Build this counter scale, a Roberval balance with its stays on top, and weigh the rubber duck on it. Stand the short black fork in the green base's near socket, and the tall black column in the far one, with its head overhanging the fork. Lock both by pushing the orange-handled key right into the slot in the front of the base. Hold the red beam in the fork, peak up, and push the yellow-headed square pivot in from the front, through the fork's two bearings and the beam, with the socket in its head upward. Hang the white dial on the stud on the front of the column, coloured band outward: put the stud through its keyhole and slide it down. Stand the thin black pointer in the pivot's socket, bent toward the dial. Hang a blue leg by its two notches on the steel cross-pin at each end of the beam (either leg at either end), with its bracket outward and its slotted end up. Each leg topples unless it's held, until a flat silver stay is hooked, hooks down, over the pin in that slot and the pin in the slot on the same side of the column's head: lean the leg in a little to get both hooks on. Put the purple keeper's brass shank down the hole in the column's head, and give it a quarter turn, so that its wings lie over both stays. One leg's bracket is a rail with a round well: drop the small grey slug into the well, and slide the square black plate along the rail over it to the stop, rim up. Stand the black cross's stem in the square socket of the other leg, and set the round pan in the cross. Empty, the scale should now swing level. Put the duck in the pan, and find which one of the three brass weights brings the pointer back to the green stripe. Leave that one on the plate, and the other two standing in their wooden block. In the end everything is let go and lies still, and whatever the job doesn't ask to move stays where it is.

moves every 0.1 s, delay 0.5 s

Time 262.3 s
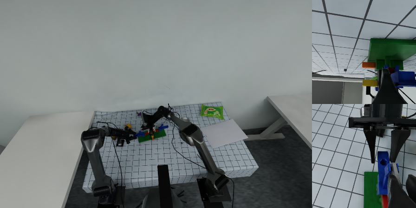C549 R467708371429569483476500597015 L452730367573565518475500597036

R519479501500501499500 L478481497501500501500
R521479498498502498500 L478479499
R521485493496505496500 L484483504505503503500
R521489490495508494500 L488486510509504504500
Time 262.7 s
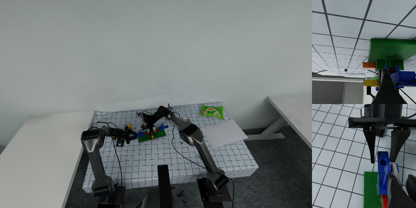C549 R468707372429569484476499597015 L451730366574565518476500597036

R524491487494512491500 L491487518514507506500
R527491489494515490500 L491488522518509507500
R530490490495518490500 L492488525520510509500
R532490490495520490500 L492488527521511510500
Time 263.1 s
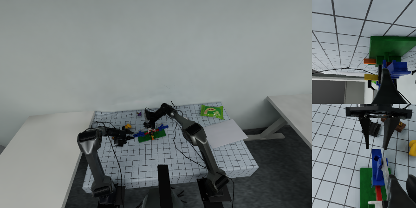C549 R473700374429569487480498598015 L446726365573566517478499597036

R533489490496522490500 L492490528522511511500
R534489490496522490500 L493490529523512512500
R535489490497523491500 L494491528522512512500
R535489490498523492500 L494491528522512512500
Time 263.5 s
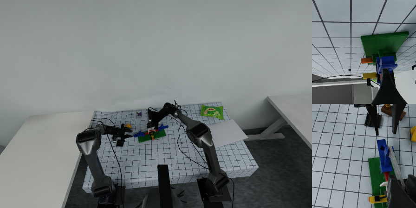C549 R482696370435576492494505600015 L444723369572567520487485598036

R535489490499524493500 L494492528521513512500
R535489490499524494500 L495494528521513512500
R536489490500524495500 L495496527521513513500
R536488490501524495500 L496496527520513513500
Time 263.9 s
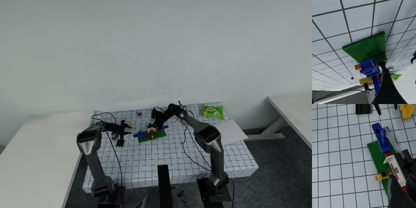C549 R494691366445583505521508597015 L442721378567569526505461592036

R537488490502524496500 L496496527520513513500
R537487490502524497500 L496496528520513513500
R537487489503524499500 L496497527520513513500
R538487489504524500500 L496497527520513513500
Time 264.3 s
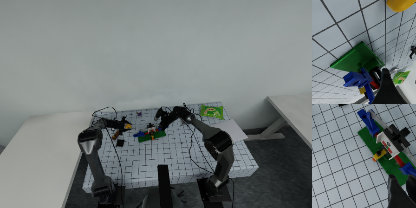C549 R505686363454587519546505588015 L441719385564571530524445580036

R538487489505524501500 L496497527520513514500
R538487490505524501500 L497497527520513514500
R539486490506523503500 L497497527519513514495
R539486490507523503500 L498497527519514514495
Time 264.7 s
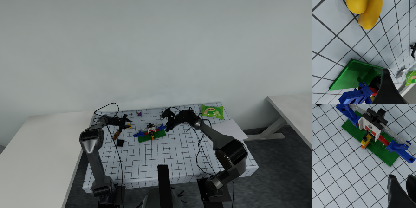C549 R516681360462588530566502576015 L441718391560572534540436565036

R526492493505515502500 L498498527519514514490
R513497498503508501500 L498498526519514515493
R505501501 L498499526519514515494
R502502501 L498499526519513515500
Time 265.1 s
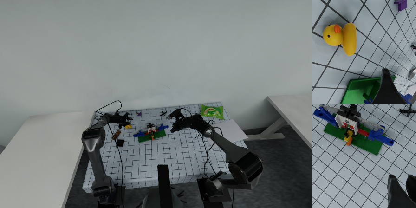C549 R529676356471585544583499556015 L440719397557573538558432545034

R502502500 L499499526518514515500
R501502500 L500500526518514515500
L500501526518514515500
L500502525518514516500
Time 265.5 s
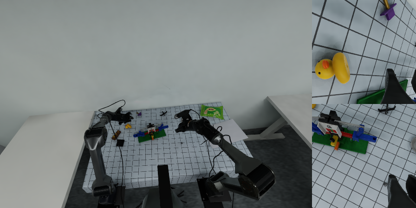C549 R535673355475582551590499544015 L441719404553574541574436519023

L500503525517514516500
L500504524517514516500
L501505524517515516500
L501507523517515516500
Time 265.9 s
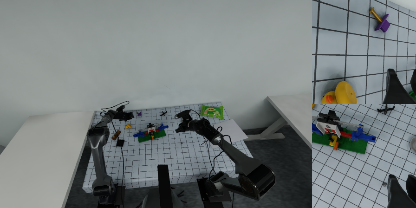C549 R535674355476582552590499544015 L442722410550575544584446496023

L502508521516514515500
L501508519514512514500
L501505517512510512500
L500503515510508510500
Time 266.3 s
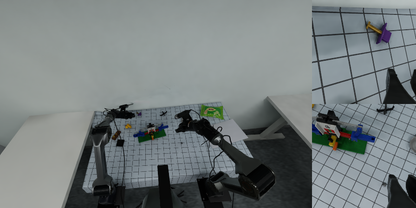C549 R535674355476582552590499544015 L443725415546576546589462473023

L499501514509506508500
L499500513508505507500
L499500513508505507500
L500500513508504507500
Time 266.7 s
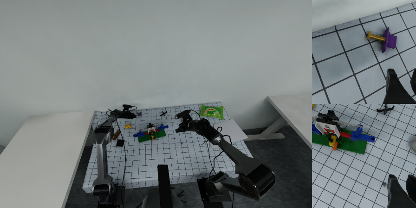C549 R535674355476582552590499544015 L444730418544576547587476457023

L500499512507504506500
L499497511506502505500
L498494510505500503500
L498492509505499502500
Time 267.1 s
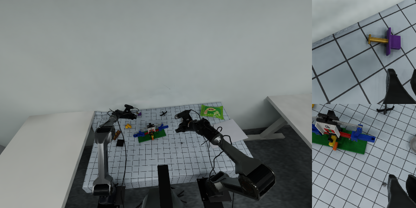C549 R535674355476582552590499544015 L445733420543577547585484449023

L498492509504499502500
L498492509504498501500
L499492509504498501500
L499493507503499501500
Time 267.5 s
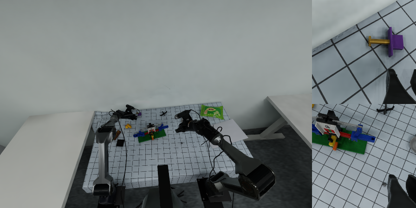C549 R535674355476582552590499544015 L445735420542577548583489445023

L499494505
L500496503
L499498501
hold
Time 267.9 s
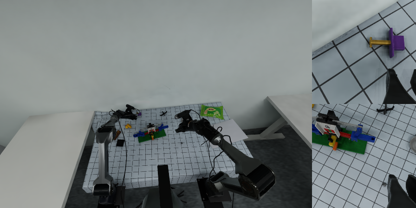C549 R535674355476582552590499544015 L445734421541577549583491445023

hold
hold
L504505504
L507509508
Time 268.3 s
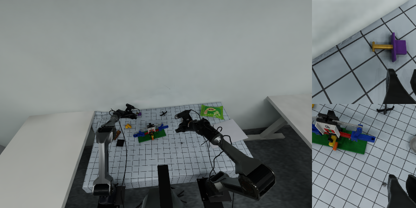C549 R535674355476582552590499544015 L445733422540576550583492445023

L509512508
L508516505
L506516504
L505514504499499499500
L504512503
L504511503
L504511504
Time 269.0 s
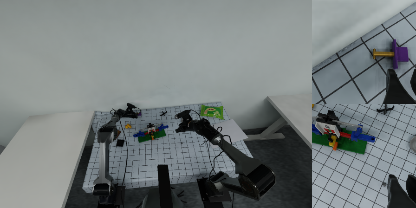C549 R535674355476582552590499544015 L447735425540576551583493445023

L504511504
L503509502
L502507499499500500487
L501506498499500500487
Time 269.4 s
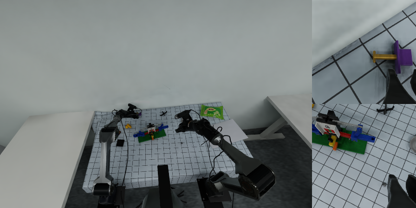C549 R535674355476582552590499544015 L448738427540576551583493445023

L501506498499500500494
L500506498
L501505498
L500505498
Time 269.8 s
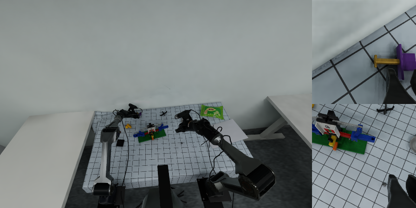C549 R535674355476582552590499544015 L449739428540575552583493445016

L500504499
L500503499
hold
hold
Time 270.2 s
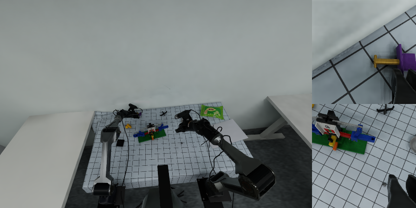C549 R535674355476582552590499544015 L449739428540576552583493445010

hold
L500500500500500500491
L500500500500500500491
hold
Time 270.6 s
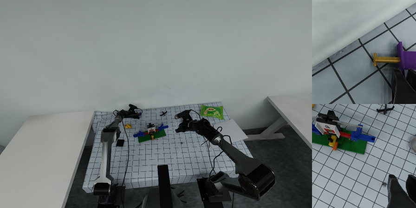C549 R535674355476582552590499544015 L449740428540576551583492445010

hold
hold
hold
hold
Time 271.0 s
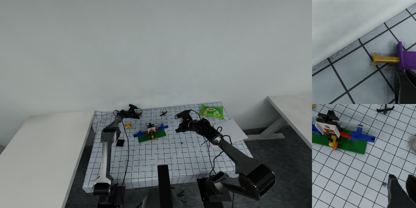C549 R535674355476582552590499544015 L449740428540576551583492445003

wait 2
L498487497500499501498
L496474494500498502498
L492461486501495503498
L489451481502494505498
L485447473503492506498
L483447466504491508498
L480448460505490508498
L479449457507490508498
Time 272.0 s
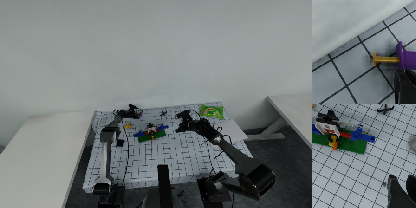C549 R535674355476582552590499544015 L448736425538577551585493447003

L478452453509490508498
L477455451510490508498
L480463455511491507498
L484469460511493506498
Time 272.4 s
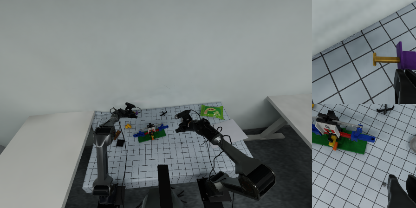C549 R535674355476582552590499544015 L443720414527579556589501455003

L486473464511494505498
L491481477508496503498
L493484476509497502498
L495485470510498502498
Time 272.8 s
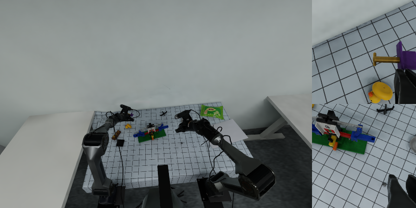C549 R535674355476582552590499544015 L437705397513575564593513466003

L494485463512498502498
L499491462512500500498
L503497461512502499498
L507501464511503498498
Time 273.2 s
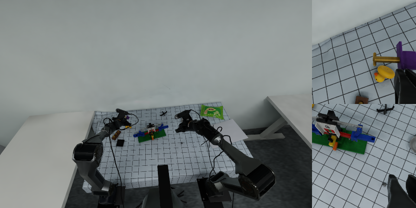C549 R535674355476582552590499544015 L434699385506569572594521473003

L512508467508505496498
L515513470505506495498
L518517471503507494498
L519522473500508494498
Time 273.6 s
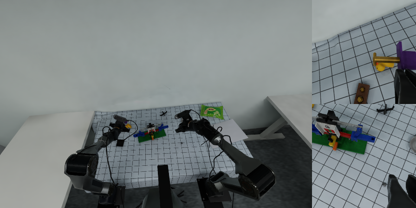C549 R535674355476582552590499544015 L433698373504562578594525475003

L519525475498507493498
L520529475495507493498
L515522482496506495498
L514523482494505495498
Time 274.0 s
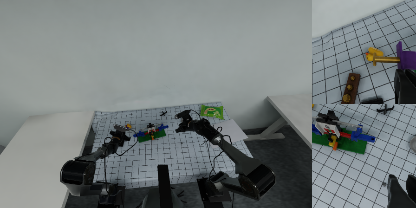C549 R535674355476582552590499544015 L437703362511558581593522471003

L514527480492505495498
L515534476489505495498
L511524482492504496498
L510524481492504496498
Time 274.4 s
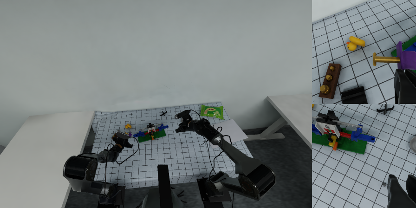C549 R535674355476582552590499544015 L442712354520560577592515464003

L511527479490504496498
L510528478489503496498
L509526479490503496498
L508523482492503497498
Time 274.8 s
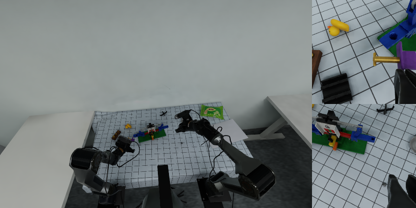C549 R535674355476582552590499544015 L446721348526566570591507459003

L507520484493502497498
L505513488496502498498
L504512491497501498498
L503511493
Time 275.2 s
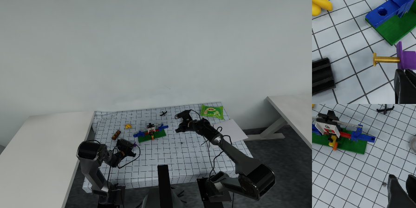C549 R535674355476582552590499544015 L449730342531573561590498456003

L503511494
L502510494
L501507495
L500507496
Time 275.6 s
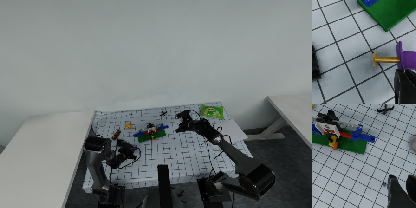C549 R535674355476582552590499544015 L450734340533575558589495455003

L500507496499501500498
L499509496
L499507497
L500504498
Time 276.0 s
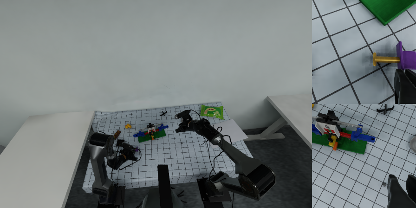C549 R535674355476582552590499544015 L451738339535575557589493455003

hold
hold
hold
L500500499500500500514
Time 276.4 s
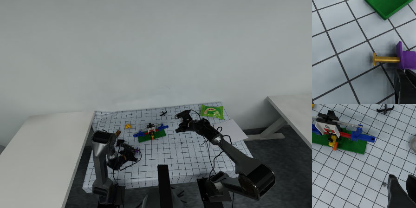C549 R535674355476582552590499544015 L452740338535575556589493454003

L499500499500500500513
L499500499500500500509
hold
hold
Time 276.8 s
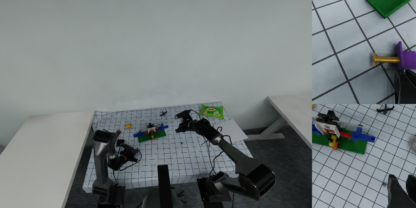C549 R535674355476582552590499544015 L452740338535575556589493454003

hold
L496492493
L492483488
L491480485499501501500
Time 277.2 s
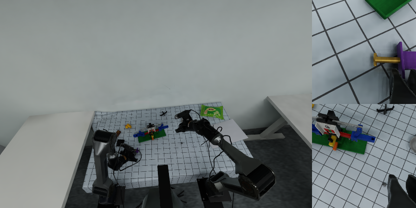C549 R535674355476582552590499544015 L451740338535575556589493454015

L492483485498502502500
L494492486496505505500
L496498488495508507500
L496504490494511511500
L496506492494513514500
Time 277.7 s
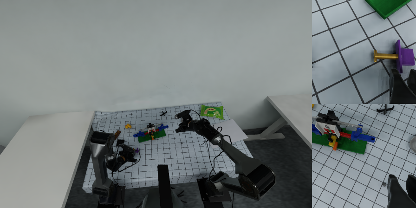C549 R535674355476582552590499544015 L450736336535574557589493454015

L495506496494514516500
L494505498495516517500
L493503499495516518500
L492502499495516518500
